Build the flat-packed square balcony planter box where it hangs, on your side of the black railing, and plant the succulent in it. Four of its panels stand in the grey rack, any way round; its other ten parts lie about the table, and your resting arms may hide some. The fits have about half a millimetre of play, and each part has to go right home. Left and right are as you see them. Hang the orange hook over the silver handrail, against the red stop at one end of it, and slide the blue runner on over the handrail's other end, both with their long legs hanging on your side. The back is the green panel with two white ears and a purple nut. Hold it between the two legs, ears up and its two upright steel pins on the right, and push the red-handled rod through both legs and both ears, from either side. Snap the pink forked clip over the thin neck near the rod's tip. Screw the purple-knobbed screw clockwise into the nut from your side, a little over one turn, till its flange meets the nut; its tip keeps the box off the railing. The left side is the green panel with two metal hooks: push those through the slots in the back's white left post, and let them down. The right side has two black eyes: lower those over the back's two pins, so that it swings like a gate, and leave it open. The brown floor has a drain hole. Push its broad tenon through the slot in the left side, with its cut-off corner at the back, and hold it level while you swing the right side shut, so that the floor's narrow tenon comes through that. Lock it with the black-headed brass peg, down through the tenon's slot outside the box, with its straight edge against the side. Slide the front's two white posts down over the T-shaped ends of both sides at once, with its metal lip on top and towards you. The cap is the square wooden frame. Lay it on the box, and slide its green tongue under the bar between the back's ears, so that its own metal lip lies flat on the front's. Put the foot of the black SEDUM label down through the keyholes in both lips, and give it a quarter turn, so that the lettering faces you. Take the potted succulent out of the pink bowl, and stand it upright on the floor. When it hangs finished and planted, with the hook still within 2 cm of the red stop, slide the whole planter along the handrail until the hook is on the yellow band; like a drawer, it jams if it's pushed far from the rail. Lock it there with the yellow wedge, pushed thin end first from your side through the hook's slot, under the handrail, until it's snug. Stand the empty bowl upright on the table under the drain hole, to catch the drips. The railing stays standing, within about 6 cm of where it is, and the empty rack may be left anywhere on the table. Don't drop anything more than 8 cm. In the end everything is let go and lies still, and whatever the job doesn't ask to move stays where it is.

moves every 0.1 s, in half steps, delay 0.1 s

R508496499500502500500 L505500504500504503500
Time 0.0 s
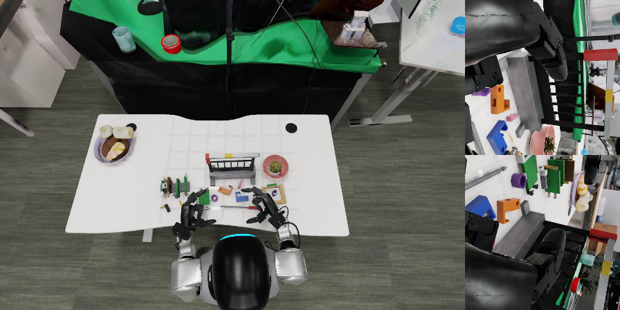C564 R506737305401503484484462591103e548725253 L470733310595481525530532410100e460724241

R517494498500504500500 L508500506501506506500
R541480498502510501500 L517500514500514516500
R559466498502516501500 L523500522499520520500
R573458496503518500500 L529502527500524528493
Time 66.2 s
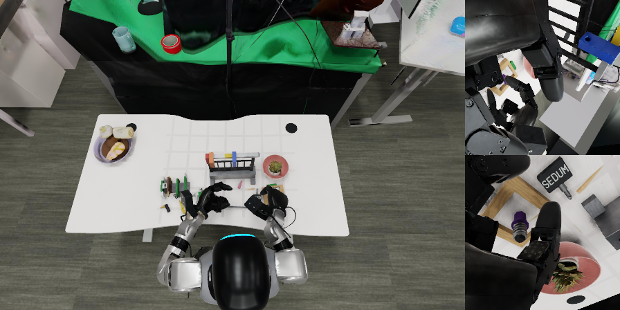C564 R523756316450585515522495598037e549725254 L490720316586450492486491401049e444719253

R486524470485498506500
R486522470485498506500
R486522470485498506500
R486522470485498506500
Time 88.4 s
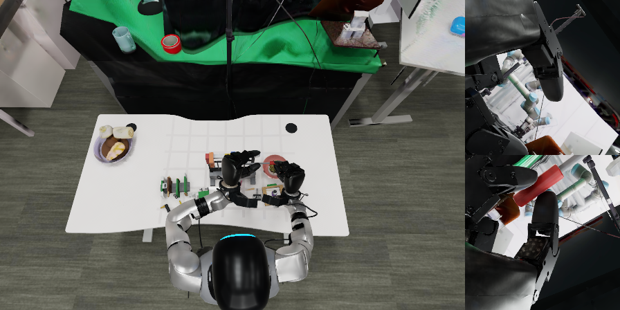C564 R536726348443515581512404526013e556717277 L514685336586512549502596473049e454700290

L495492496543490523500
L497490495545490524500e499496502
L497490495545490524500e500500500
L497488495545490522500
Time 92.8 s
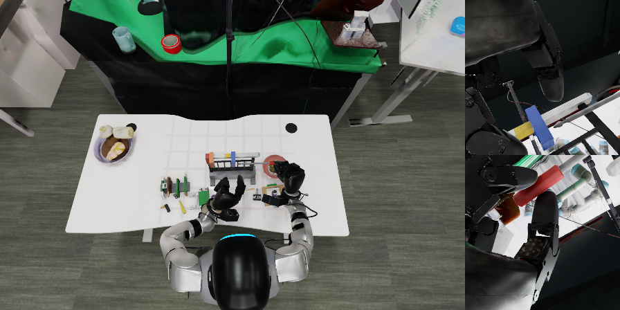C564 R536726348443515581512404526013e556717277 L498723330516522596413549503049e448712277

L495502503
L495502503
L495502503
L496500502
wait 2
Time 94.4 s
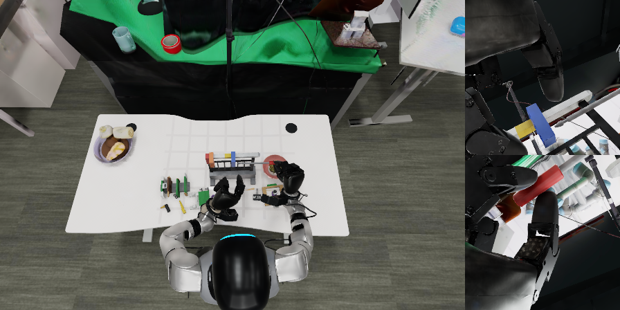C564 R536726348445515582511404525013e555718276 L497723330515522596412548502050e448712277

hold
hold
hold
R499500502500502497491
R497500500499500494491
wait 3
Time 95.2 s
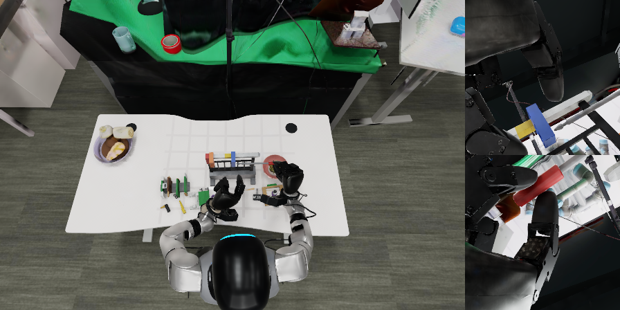C564 R536726348445516582510404526013e555718275 L497723330515522596412548502050e448712277

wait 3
R497500500
R494500501
R492500501
R489500501
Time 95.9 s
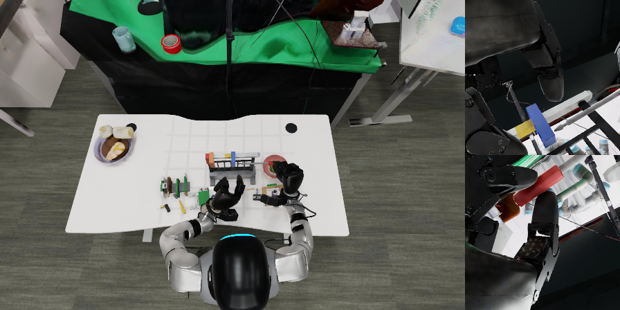C564 R535726348446517582509404526013e555718275 L497723330515522596412548502050e448712277

R484500500
R484500500
R483500499
R483502499
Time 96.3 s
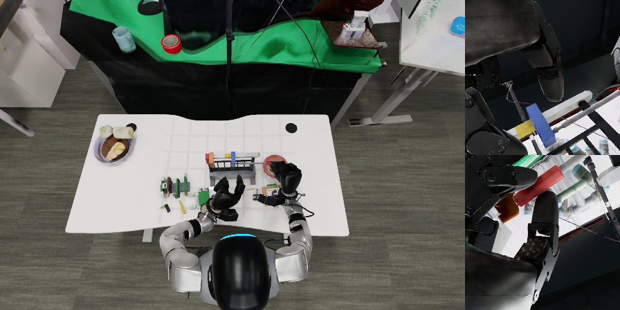C564 R533726348446517582509404526013e555719275 L497723330515522596412548502050e448712277

R487502500
R494500501
hold
hold
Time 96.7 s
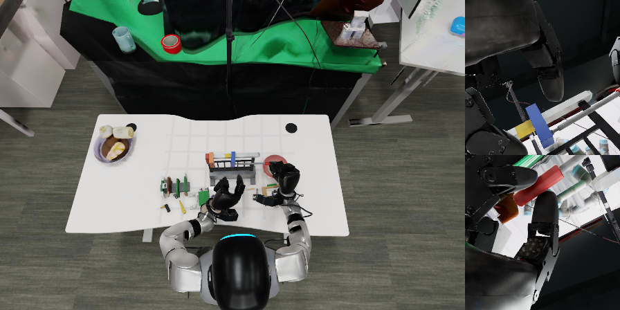C564 R532727348446517582508404526012e554719275 L497723330515522596412548502050e448712277

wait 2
R503500500
R507500501
R513500500
R518500500
R517498501
R517496501
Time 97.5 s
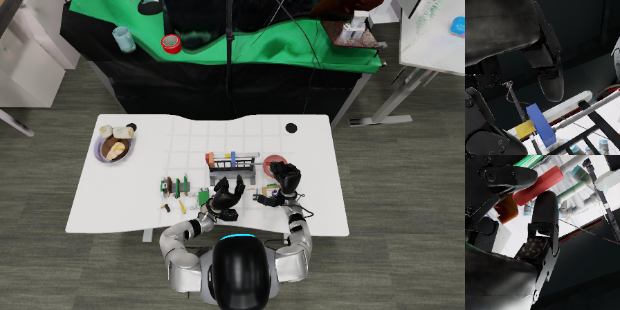C564 R533727348445518582508404526012e555719275 L497723330515522596412548502050e448712277

R517496501
R514496502
R509496502
R506496502
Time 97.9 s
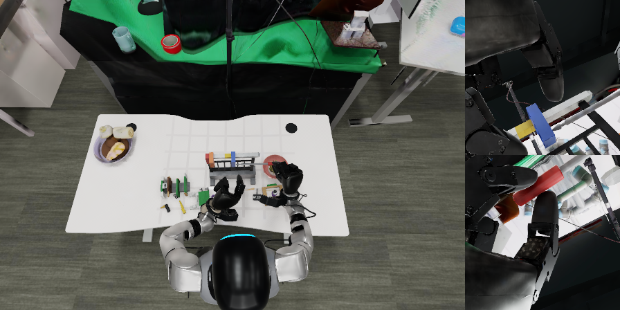C564 R535727348445518582508404526012e556718275 L497723330515522596412548502050e448712277

R506496502
R506496502
R506496502
R504498501
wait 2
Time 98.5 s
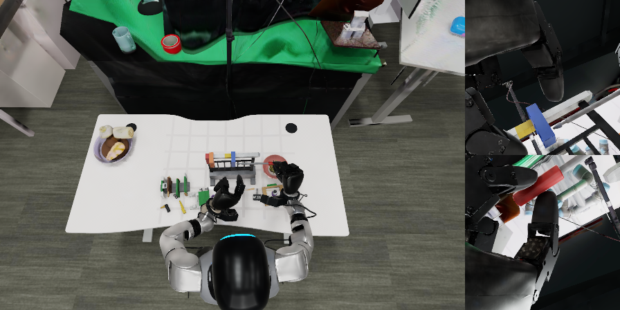C564 R536727348445517582509404526012e556718275 L497723330515522596412548502050e448712277

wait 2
L504494501501500496500
L509486502501502493500
L517466504503506484500
L529452503502512476500
L537432502503516469500
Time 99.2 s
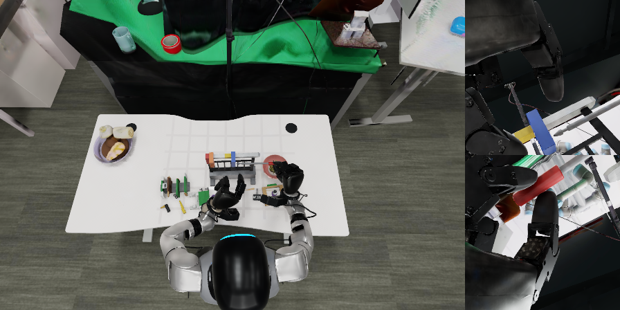C564 R536727348445517582509404526012e556718275 L499720330518520596415552505050e448712277

L541420501502520463500
L543410499504524461500
L540406499505528463500
L529402506506534474500
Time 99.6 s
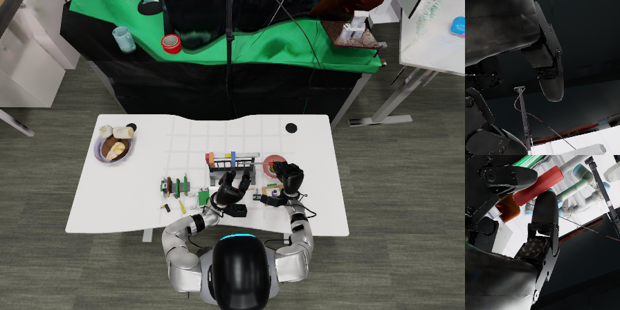C564 R536727348445517582509404526012e556718275 L505706330532512594428568516050e449710281

L517398514508538484500
L490420531506530505500
L467442546503518521500
L467470540500508521500
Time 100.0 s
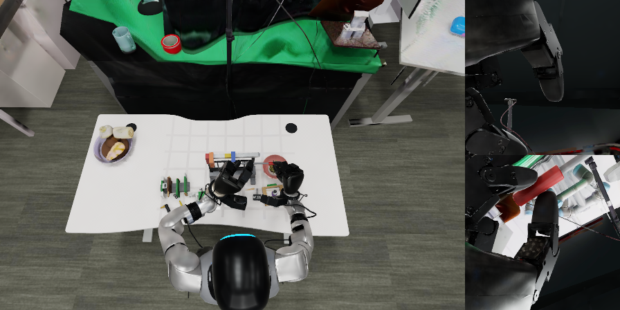C564 R536727348446517582509404526012e556718275 L505691334550506587435569533050e447702286

L460482542496500523500
L449484549497492526500
L450484544498490524500
L450486544495488522500
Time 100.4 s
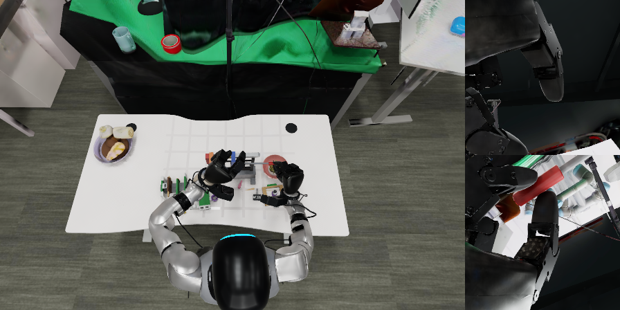C564 R536727348446517582509404526012e556718275 L499688340549514586425557533050e442693288

L445486548492484525500
L448486543495484522500
L446486543493480520500
L439484548492476522500
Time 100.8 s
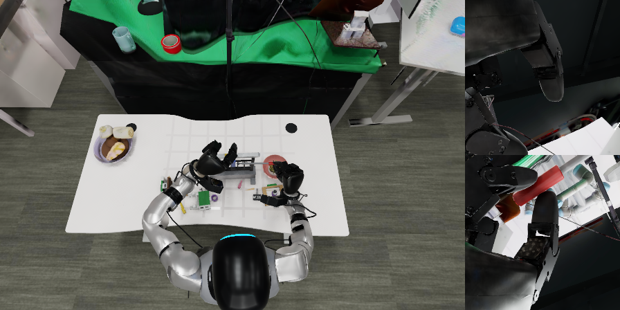C564 R536727348446517582509404526012e556718275 L492686347540523589415545526050e439687288

L447482539493480518500
L447482542492476516500
L444478545492472519500
L439470554490462521500
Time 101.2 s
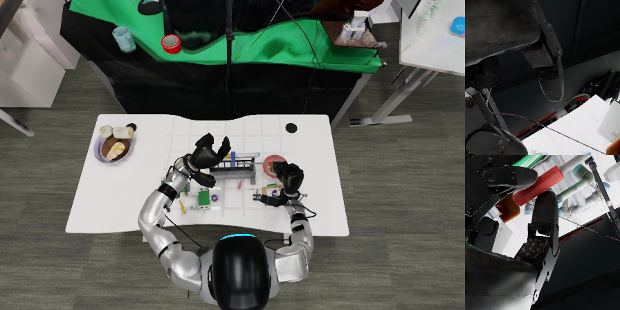C564 R536727348446517582509404526012e556718275 L484685353526532591407534514050e438682288

L445470553489460519500
L468472551487458515500
L486470551485458511500
L522476542482458506500
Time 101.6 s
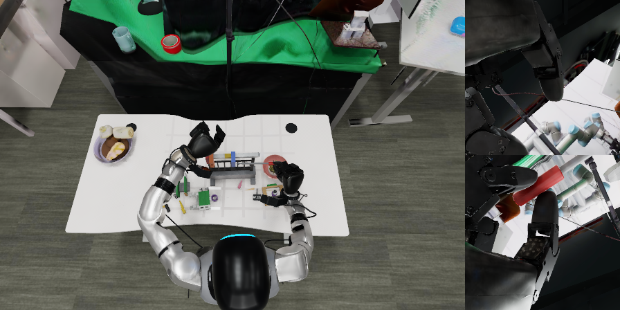C564 R536727348446517582509404526012e556718275 L479681362501540592403521492050e440676290

L541480535479458500500
L556494518474460497500
L559502508471462494500
L548510496470464493500
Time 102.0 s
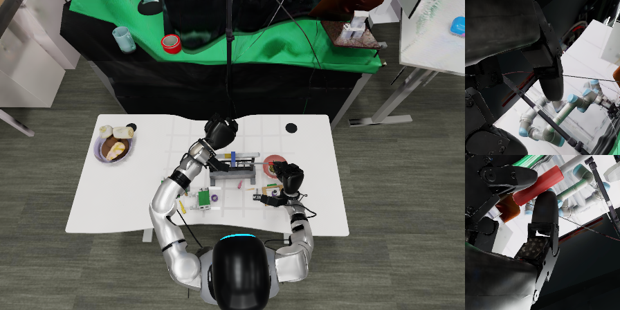C564 R536727348446517582509404526012e556718275 L489681367480552583406515468050e449674295

L546516489468466494500
L530518483467466496500
L526520478465468495500
L509520476464468496500
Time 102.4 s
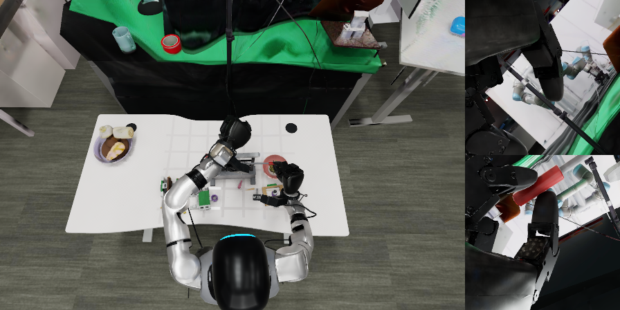C564 R536727348446517582509404526012e556718275 L499685365467567566414507450050e458673298

L506522474464470496500
L503518471464472496500
L499516470464472496500
L496514468464472496500
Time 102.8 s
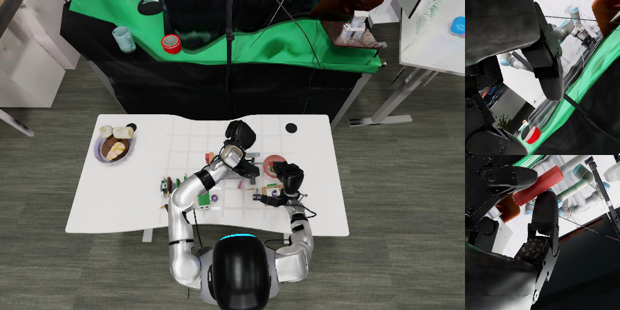C564 R536727348446517582509404526012e556718275 L501691360458580543423494437050e463673299

L494514466463472498500
L493510465466474497500
L493504468469478497500
L492500475474482497500
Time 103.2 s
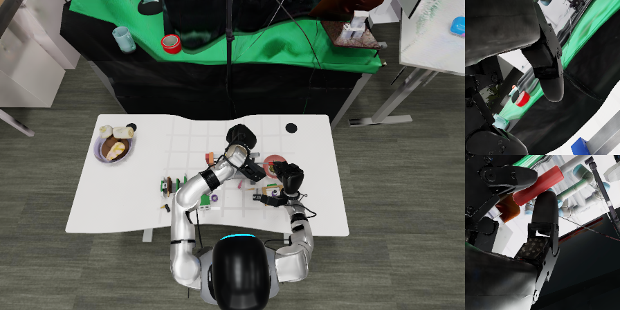C564 R536727348446517582509404526012e556718275 L500695355453586519433479429050e466672299

L497498479480486496500
L496496483484488497500
L497494485486490498500
L499492486487492497500
